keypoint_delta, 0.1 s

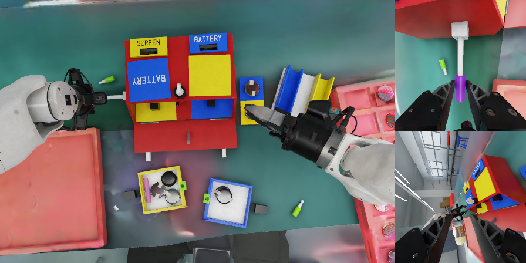R 76 623 95, -83 26 49, 23 96 -13, 38. L -330 803 167, 0 98 21, 6 21 -98, 20. Camera 868, -5 99 9, 100 5 0

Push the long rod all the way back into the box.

R500500500499496501501504500 L506500500500499506501501494
